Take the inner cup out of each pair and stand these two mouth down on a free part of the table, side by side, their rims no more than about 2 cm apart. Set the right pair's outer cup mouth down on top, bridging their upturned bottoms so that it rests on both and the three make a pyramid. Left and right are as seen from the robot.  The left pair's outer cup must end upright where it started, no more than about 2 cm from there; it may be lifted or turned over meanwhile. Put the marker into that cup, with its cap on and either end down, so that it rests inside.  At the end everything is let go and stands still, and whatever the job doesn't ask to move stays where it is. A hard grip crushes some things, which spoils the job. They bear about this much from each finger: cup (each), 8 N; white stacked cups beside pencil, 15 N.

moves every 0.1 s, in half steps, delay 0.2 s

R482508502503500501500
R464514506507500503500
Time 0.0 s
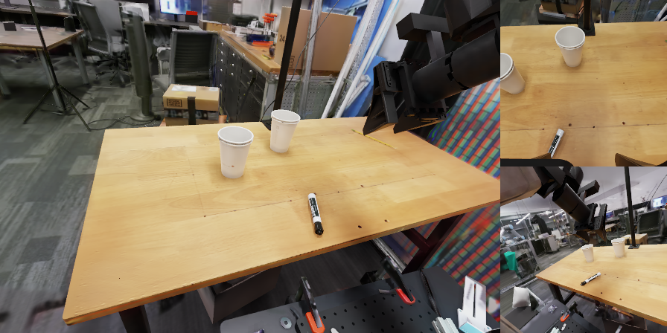C534 R568550359477568569595500532074

R435534510520498509500
R413552512530496514500
R392570520542498518500
R373568535553500524500
R363564548558502528500
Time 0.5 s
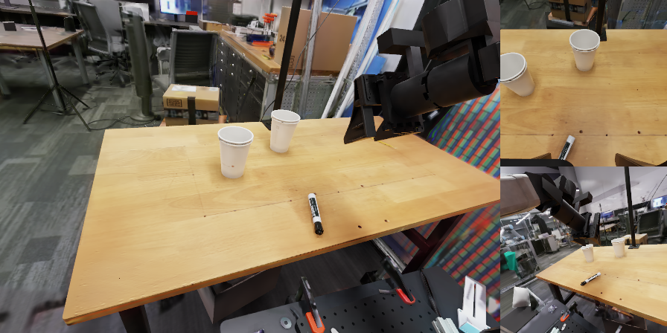C534 R558557358472562573593500537074

R361558554560504531500
R368548557561506533500
R373550557559506534500
R389546549555506531500
R405538544552504531500
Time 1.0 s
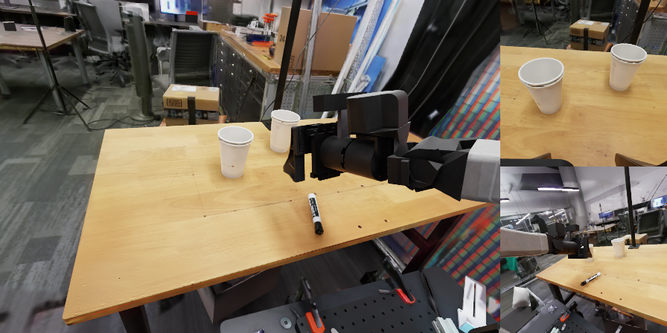C534 R531577361461537584590498543074

R425520535549504528500
R438510529548502527500
R451508524540502522500
R457516518532502518500
R469524515521502511500
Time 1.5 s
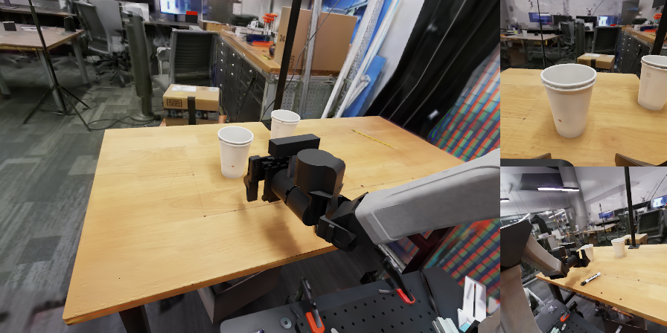C534 R513590368457510590590498543074

R474528514513502506500
R482512513508502505500
R489502509507502503500
R497500502
R497508499
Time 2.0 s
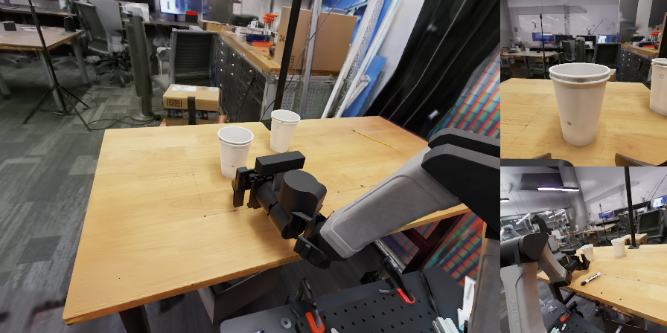C534 R507595371457498590590499543074

R499516498
R499518498
R499518498
R499514498
R500508500
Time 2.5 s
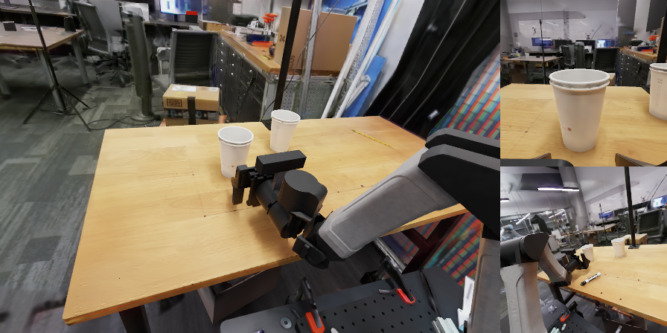C534 R507594371458496591591500542074

hold
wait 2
R484504524
R470508547
R474508542
R481514545
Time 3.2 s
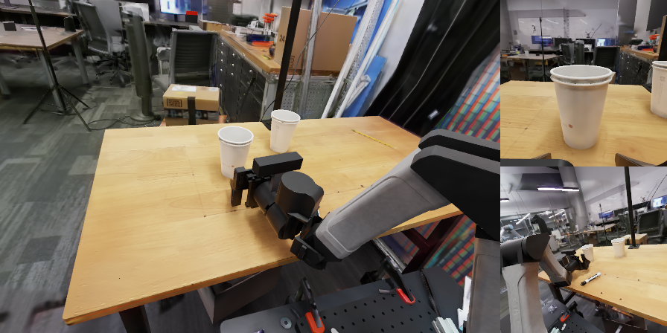C534 R505595373458496591591499542074

R487518543495498496500
R482520547495498496500
R490520532495498496500
R492520524494496494500
R492520521494496494500
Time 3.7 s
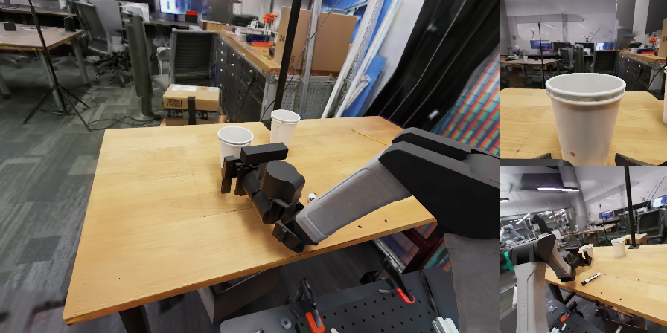C534 R500595382459494591591500541074

R490516525495496496500
R494516525495498496500
R495518522495498496500
R497518521495498496500
R496518519493498497500
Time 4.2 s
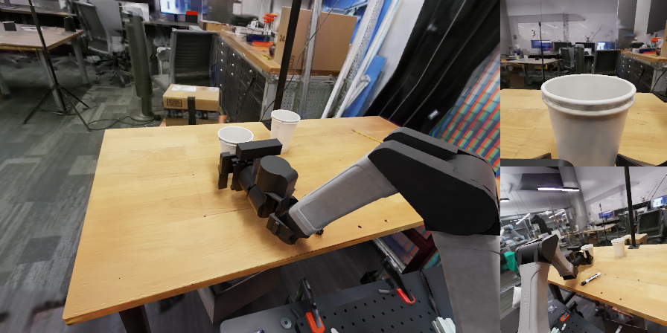C534 R497595386458494591591500542074

R497518518492498495500
R500516514495498496500
R501516509495498496500
R503518505495498496500
R503518505493498497500
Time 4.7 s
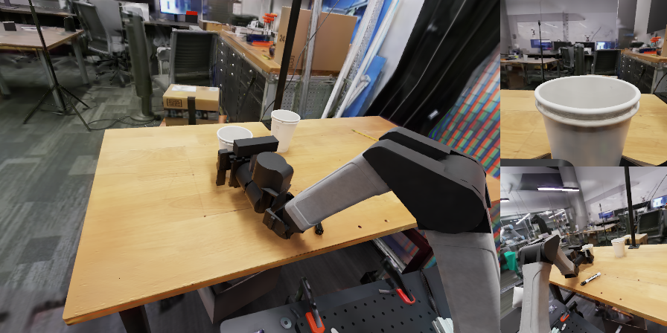C534 R496595388459494591591500542074

R503516505495498496500
R503514505495498496500
R503512505
R502510503
R500506500
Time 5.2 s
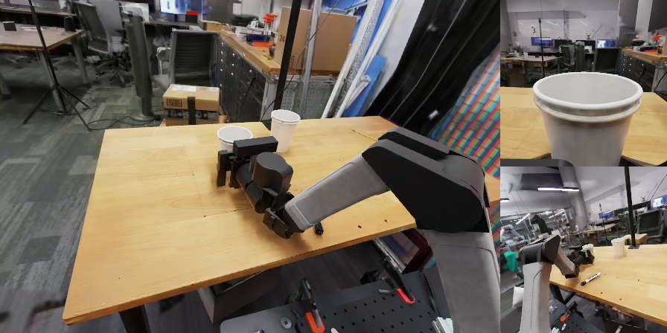C534 R496597389458496591591499542074

hold
hold
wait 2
R499498498499500503495
R499498498499500503495
R500498500501500502495
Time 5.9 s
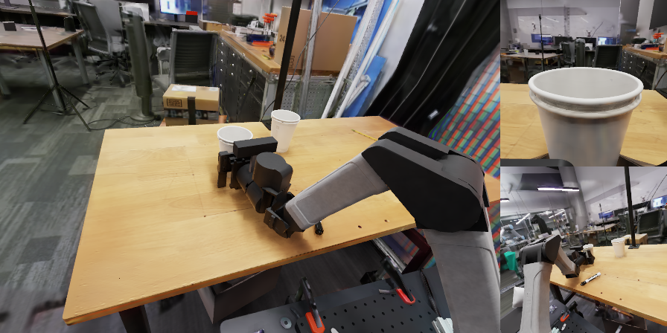C534 R497598389458497591591498542072

hold
R500498500500500500495
hold
hold
hold
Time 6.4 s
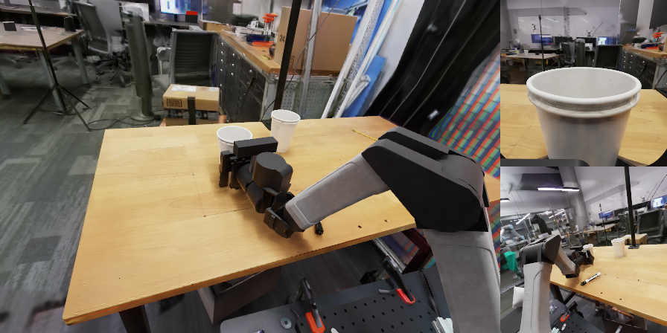C534 R496598389458497591591499542064

R500498500500500500495
R500498500500500500495
R500498500500500500495
R500500500500500500509
hold
R503482501
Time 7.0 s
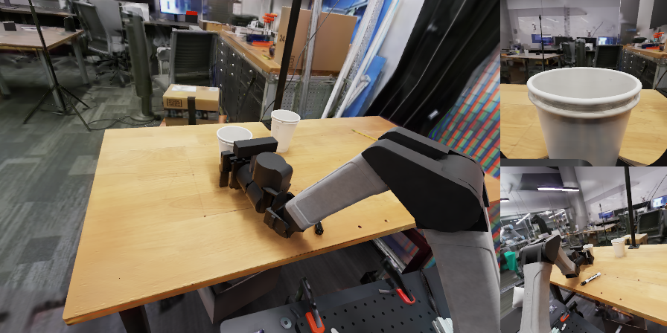C534 R496598389457497590590499543062

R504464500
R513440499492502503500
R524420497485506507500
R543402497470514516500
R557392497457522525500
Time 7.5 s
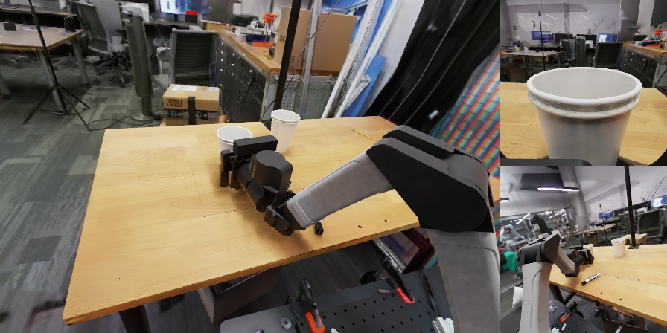C534 R497597389457501590590499543063

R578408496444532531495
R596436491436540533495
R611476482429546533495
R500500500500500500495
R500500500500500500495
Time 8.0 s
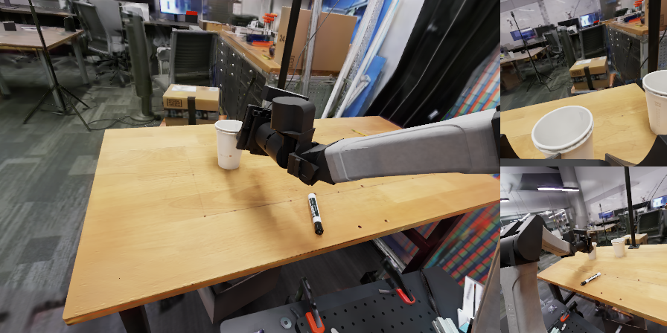C534 R507575390468516594593526527053

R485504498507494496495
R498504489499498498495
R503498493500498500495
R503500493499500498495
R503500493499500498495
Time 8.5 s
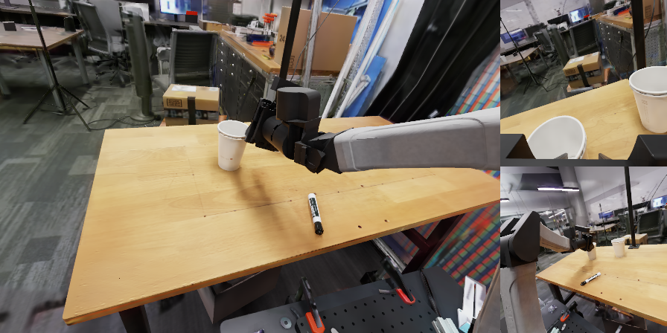C534 R509574391471518594593530523039

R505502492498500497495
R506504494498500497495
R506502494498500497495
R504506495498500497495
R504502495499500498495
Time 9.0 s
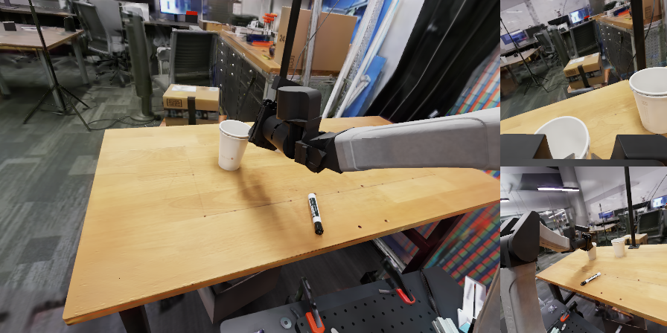C534 R509574391471518594593530523024

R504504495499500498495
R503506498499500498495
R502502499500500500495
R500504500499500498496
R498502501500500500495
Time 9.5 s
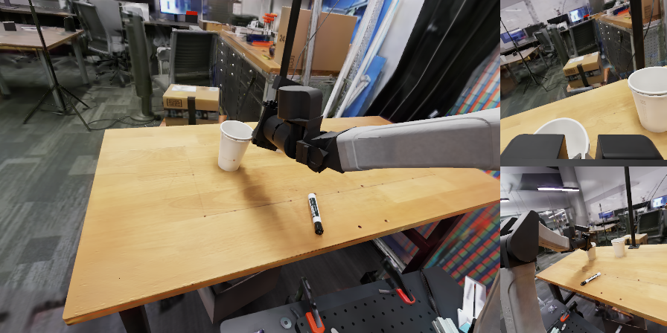C534 R509574390471518594593529523008

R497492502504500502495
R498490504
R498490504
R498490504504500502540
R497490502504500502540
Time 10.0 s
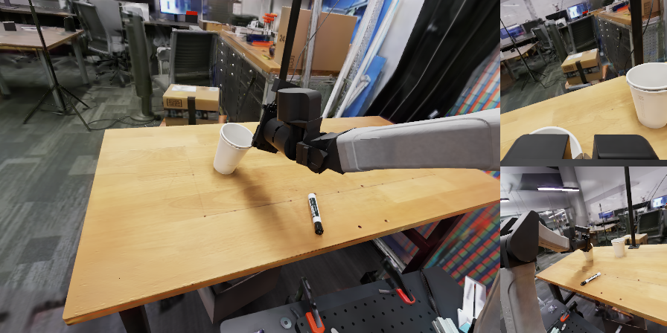C534 R510575390471520594593528522000

R498492504504500502540
R498494504501500502540
R499498503501500502527
R498500501500500500513
hold
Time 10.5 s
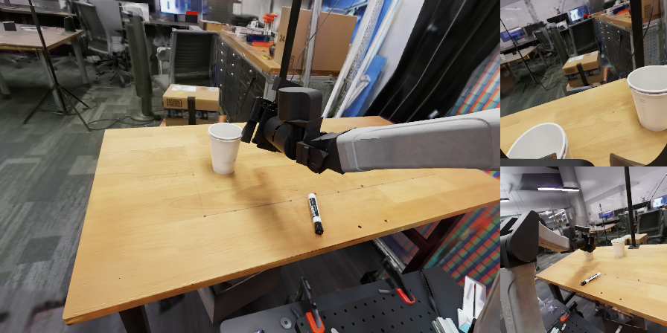C534 R509574390471519594593529523068

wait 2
R502498492
R505494482
R509494473
R511492465
R511484465
R510484468
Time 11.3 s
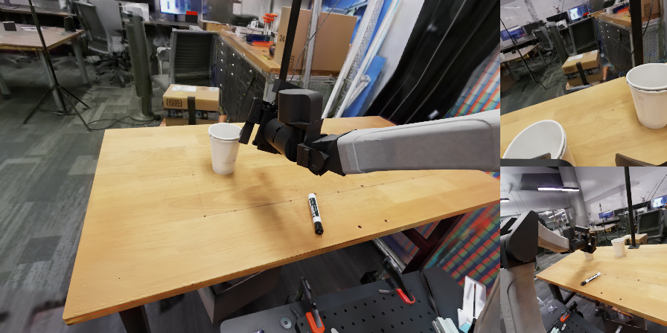C534 R510575389471519594593529523074

R511486476
R512490478
R511490479
R510490475
R508488479
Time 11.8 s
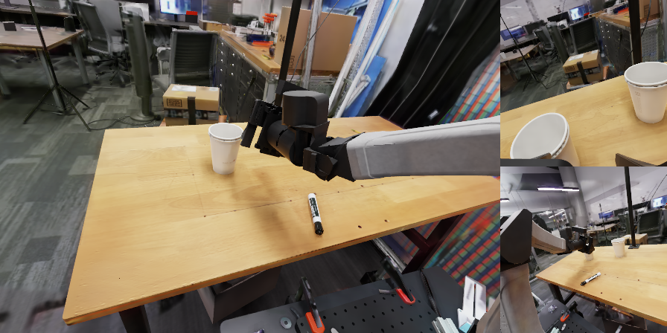C534 R511574384471519594593528523074

R507486484
R505486490
R506488491
R506488491
R506488491
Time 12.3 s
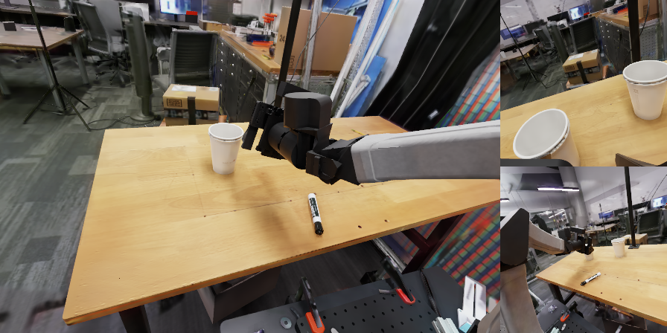C534 R512574382471519594593528523074

R503488493
R501494494
hold
R499506498
R500506500
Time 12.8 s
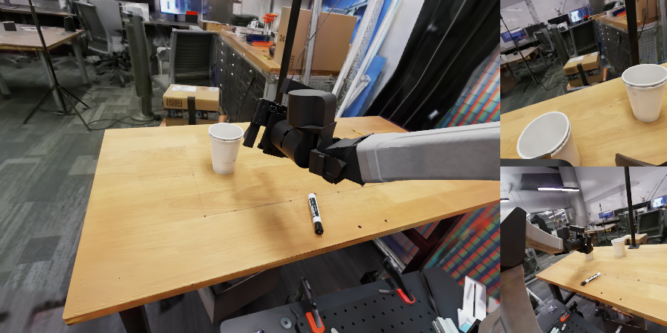C534 R512572381471518594593528523074

hold
hold
hold
R486514492503498498500
R473524484507496493500
R458546470519488486500
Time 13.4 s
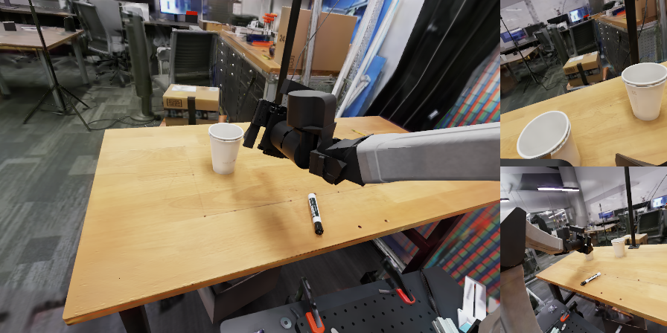C534 R512573381471518594593529523074

R449564464531482478500
R454582472539480471500
R463586483542482469500
R471564499542484476500
R474540507543484482500
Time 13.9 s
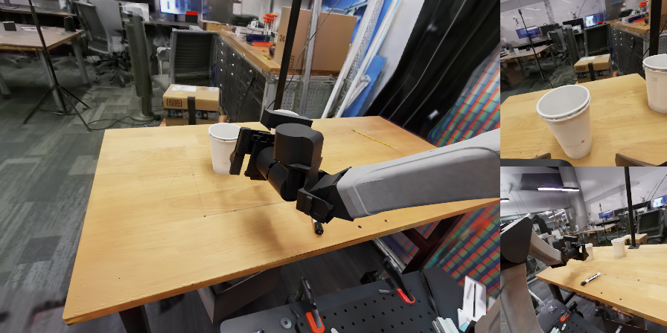C534 R505585373463512592592516535074

R476522515534486490500
R476518518526490496500
R482510513516494499500
R488504510512496500500
R491498508507496500500
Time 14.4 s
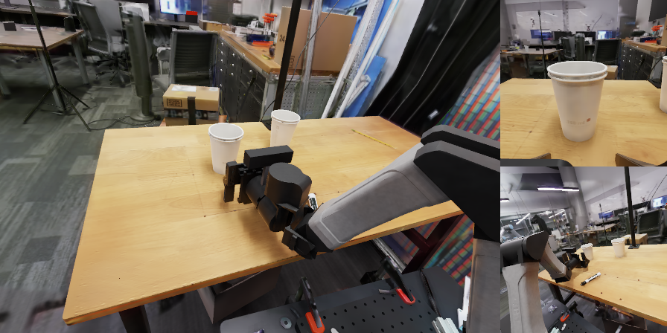C534 R502596373458501591591501542074

R491498508506496498500
R493504507505496497500
R492506505
R492506505
R493506504
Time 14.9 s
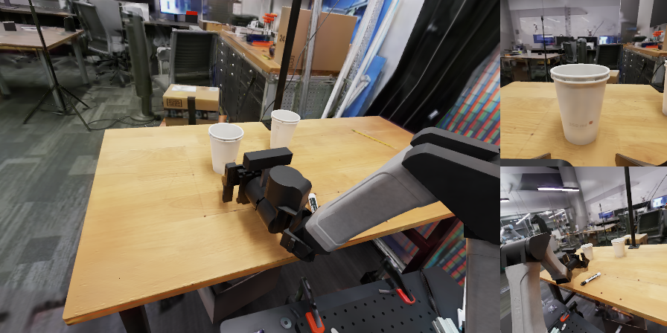C534 R501596374457498590590500543074

R495498503
R498494504
R499494503
hold
hold
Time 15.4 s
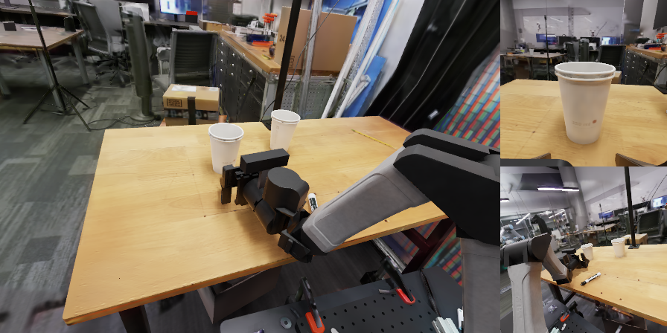C534 R500596374455497589589498545074

hold
R488504526
R476508553
R469510567
R476520563
R479528546493500493500
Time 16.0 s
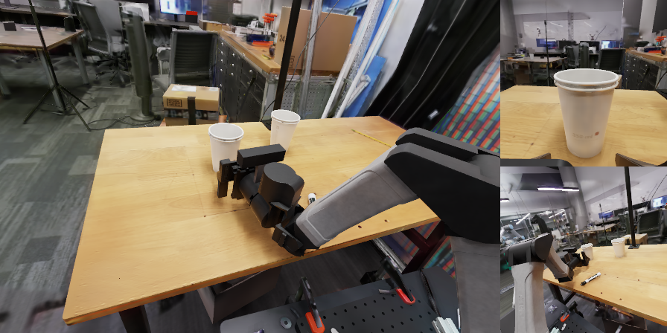C534 R497595379456494589590500544074

R485528526491498494500
R488528519491498494500
R490526518492498495500
R489524521494500494500
R492524521492500495500
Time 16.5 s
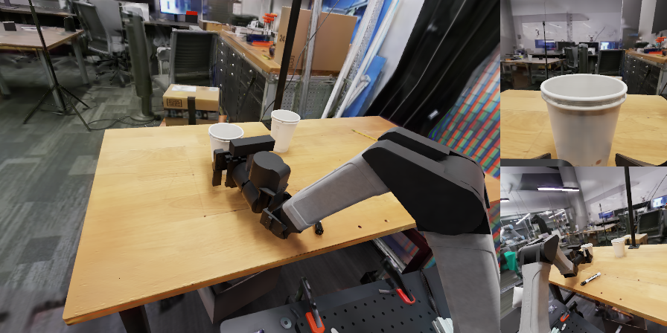C534 R493595387456494590590500544074

R493524516492500495500
R495522515492500495500
R495522515492500495500
R495524515492500495500
R497524511492500495500
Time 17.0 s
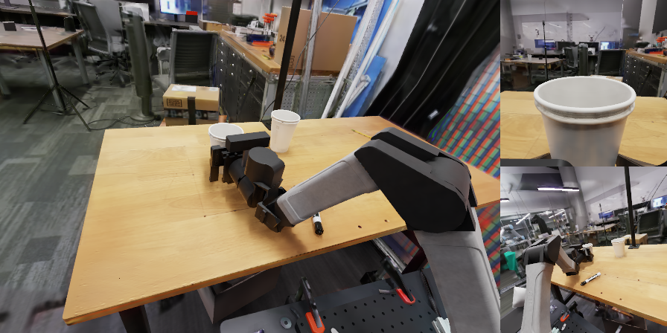C534 R491595391456494590590499544074

R499524506492500495500
R501524502492500495500
R501522502493500497500
R503522501493500497500
R503520501493500497500
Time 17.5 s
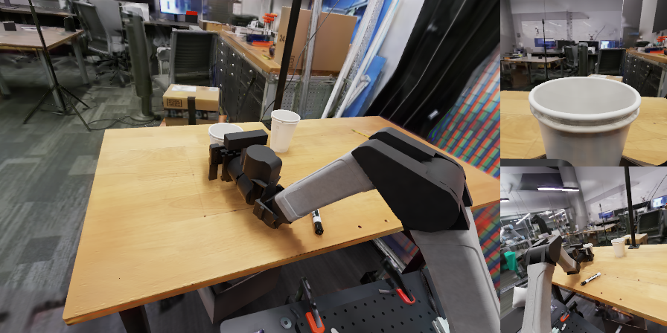C534 R490595393456495590590499544074

R502518499
R500514500
R500508500
hold
hold
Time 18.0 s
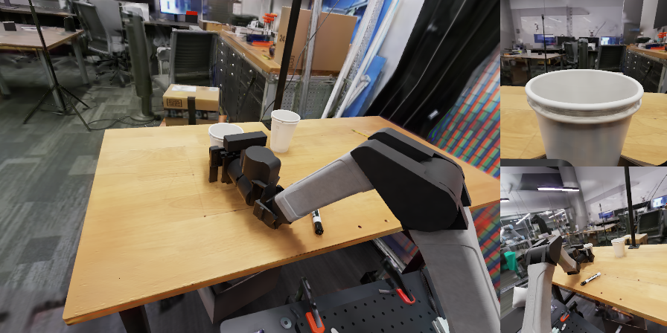C534 R490598393456498590590499544074

R500496500
R500494500
R500496500
R500496500
R500496500
R500496500
R500496500
R500496500
R500496500
R500496500
R500496500
R500496500
R500496500
R500496500
R500496500503500501495
R500496500503500501495
R500496500503500501495
hold
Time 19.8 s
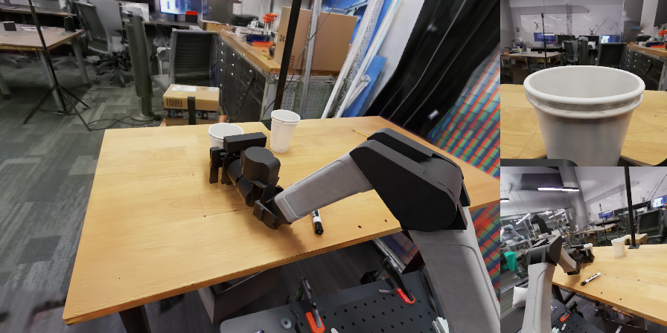C534 R490598393456498590590499544069

R500502500500500500495
hold
hold
hold
R500504500499500498495
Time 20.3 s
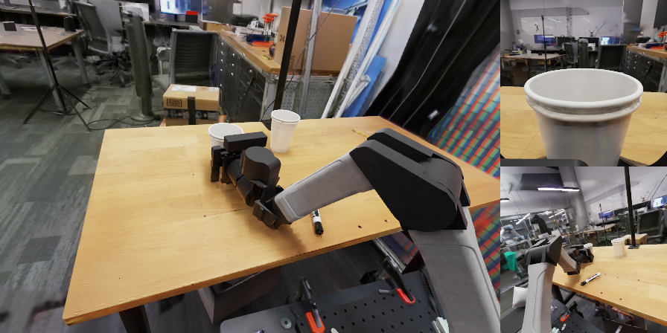C534 R490598393456497590590500544065

R500502500499500498495
R500502500499500498495
R500502500499500498509
hold
R503484501
R504466500
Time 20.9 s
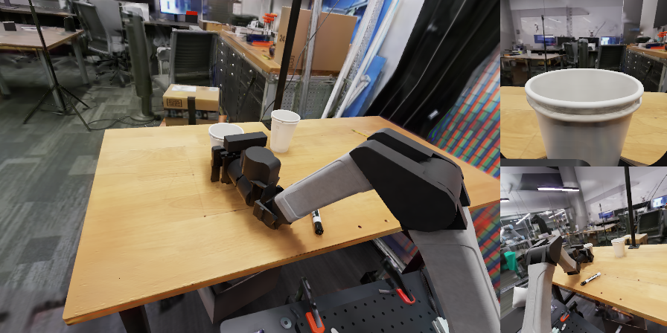C534 R490598393456497590590500544064

R515444498491502501500
R526422496484506505500
R548404494466514514500
R565394490452522525500
R586408486440532533500
R601428484432540535500
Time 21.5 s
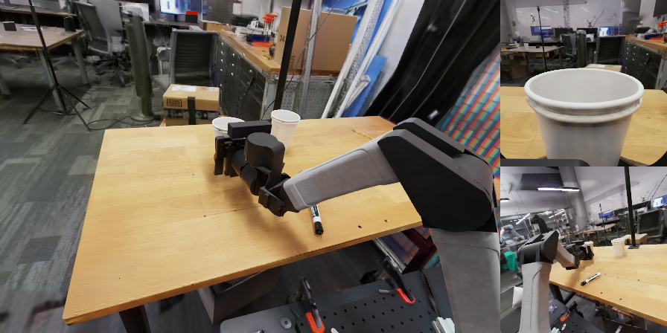C534 R494591392458506591591504542064

R615466477429546538500
R623496470428550536500
R630516463429554538500
R633516459431556541500
R632510457438556548500
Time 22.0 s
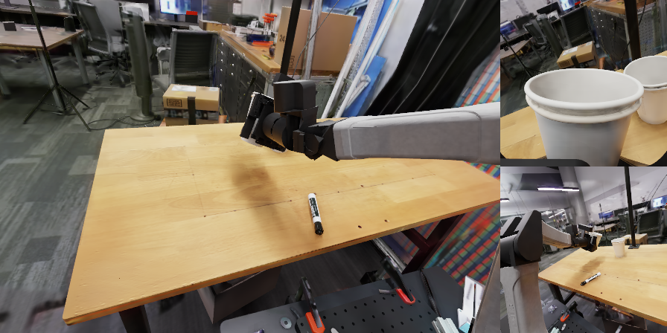C534 R512576392476530592592536512064

R630500459446558553500
R624498460453554560500
R617506457456552565500
R607520456459546566500
R595532456459540566500
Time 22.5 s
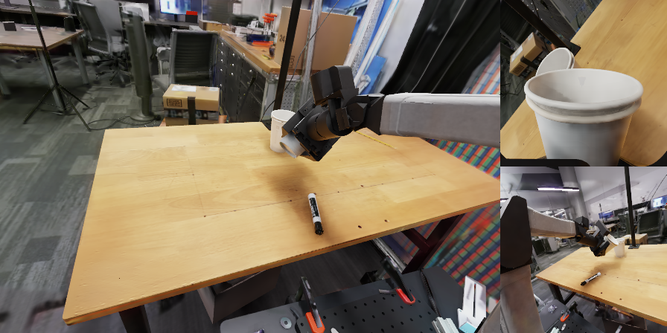C534 R538578390495556582575557466064

R573534461465530565500
R556528465471524563500
R537518469477516557500
R523508476484510553500
R510500482489504547500
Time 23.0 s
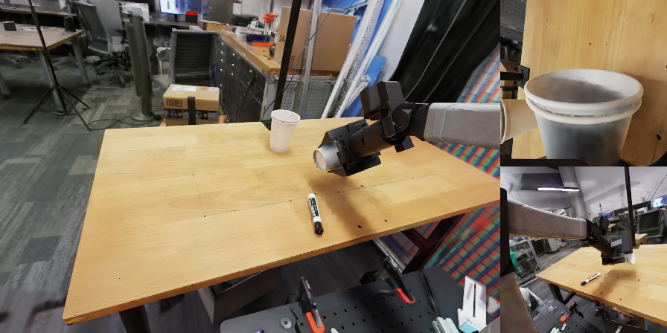C534 R559586386493571570539566436064

R504496483493502542500
R494486487498500530500
R489480490503498519500
R487476494506498513500
R491480494505498508500
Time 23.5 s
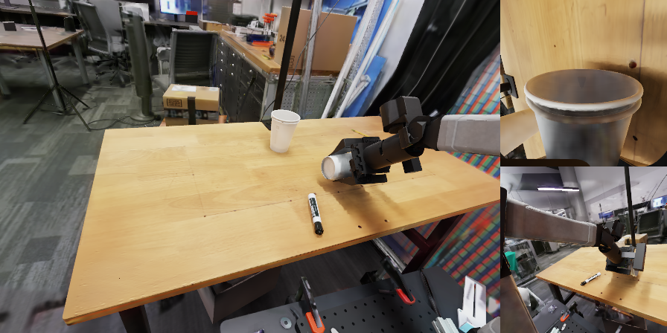C534 R564590384480575563520566428064

R493482493504500507500
R496484493503500505500
R498486494
R498488497
R501494497
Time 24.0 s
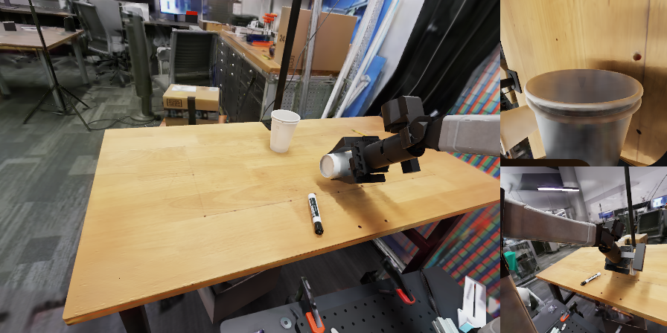C534 R562589384476573564519568429064

hold
hold
hold
hold
hold
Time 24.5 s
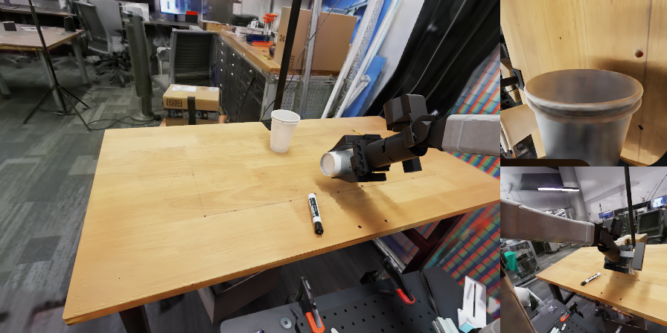C534 R562587384476572564518569430064

R508500505499500506500
R514498508496500512500
R524494511492500524500
R525492513488500534500
R531486516484498543500
R533480519480496548500
R534474521479494553500
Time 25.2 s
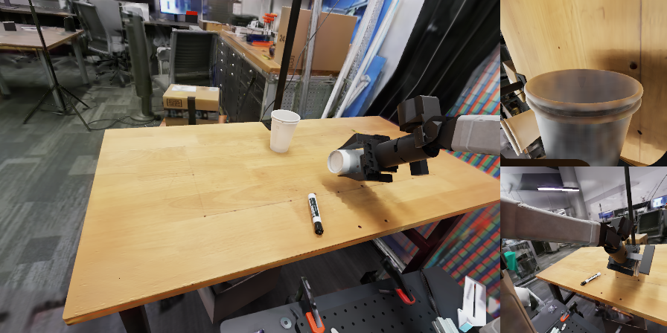C534 R568586385469571564508569428064

R532470518477492554500
R524474511479492553500
R519478507478490552500
R513484501479490546500
R512486504480492543500
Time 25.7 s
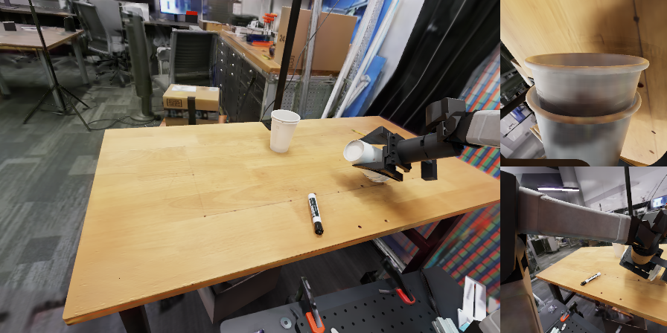C534 R579580390450564559488562422064

R511488503481494538500
R512490504483494537500
R513492506485496533500
R514494508485496533500
R515496509484496531500
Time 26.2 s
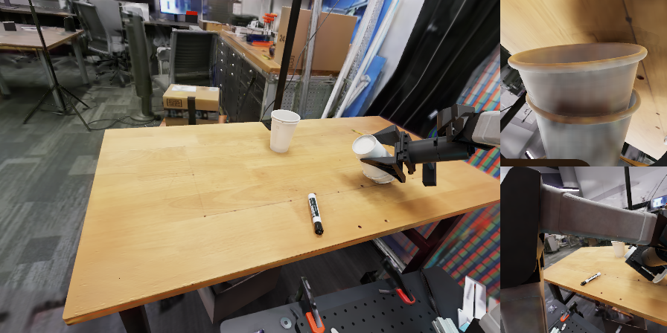C534 R583577391435555553476552418064

R514496510482496532500
R515498509482496532500
R517498508482496532500
R517498508482498532500
R515496509481498531500
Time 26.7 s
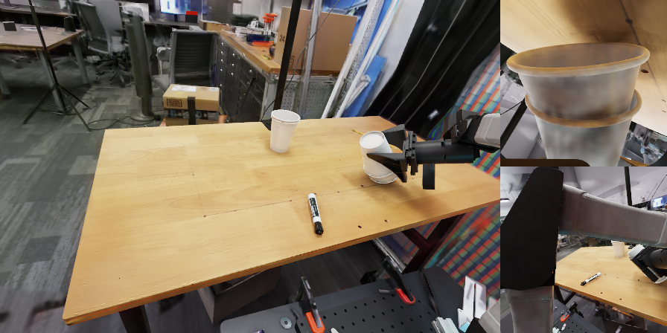C534 R587574393426545550469543415064

R515492509482498532500
R516488511482496532500
R520484513484498534500
R525482513483498537500
R530476514482498542500
